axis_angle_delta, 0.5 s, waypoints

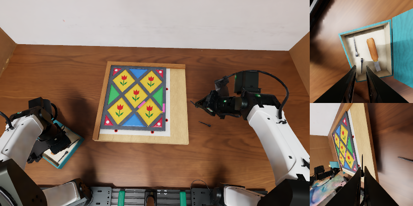R 325 -174 165, 34 58 -74, -21 -72 -67, 6. L 185 359 61, -10 10 -99, 71 71 0, 20. Camera 48 -1 751, 43 -1 -90, 1 -100 2

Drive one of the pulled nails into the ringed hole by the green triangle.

right position: 6.6 5.1 0.5; rotation: 0.19 0.73 -0.66 50.3; gripper: 0.0
left position: -0.1 -0.1 0.0; rotation: 0.07 -0.40 0.91 0.3; gripper: 2.0
